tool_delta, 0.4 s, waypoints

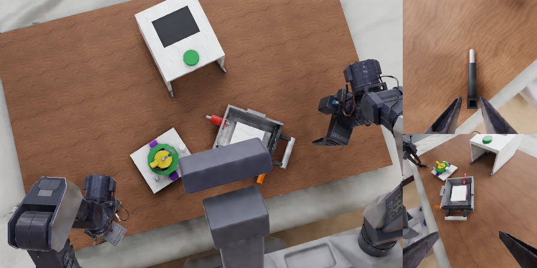R 281 1152 202, -39 92 -2, 30 15 94, 93. L -247 1285 -43, -8 99 -12, 85 1 -52, 28. Camera 1342, 0 99 15, 100 0 0

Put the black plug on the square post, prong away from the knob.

R500500500500500500501 L499501516499500501501
